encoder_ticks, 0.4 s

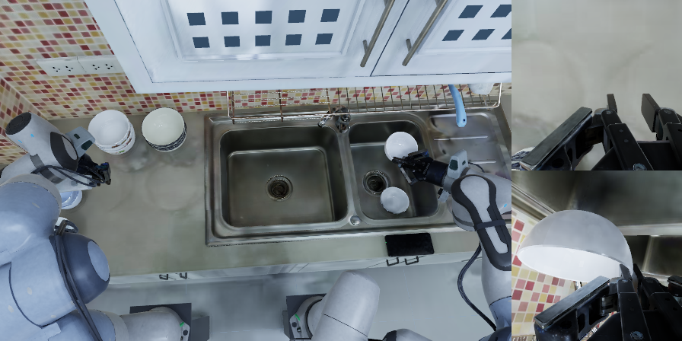R joints 60 -77 -107 -118 -19 132 -108, 480 -558 110, 57 64 -51, -81 53 -24, 7. L joints 4 4 19 -131 -11 126 30, 452 408 155, -9 -18 -98, -1 98 -18, 32. Camera 58 -53 1210, 35 -2 -93, -6 -100 0
2727,1171,833,700,1834,3546,821,7,2090,2095,2267,558,1921,3482,2386,32

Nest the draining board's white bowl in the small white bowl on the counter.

2707,1197,844,613,1789,3501,819,0,2041,2003,2217,450,1910,3540,2305,32
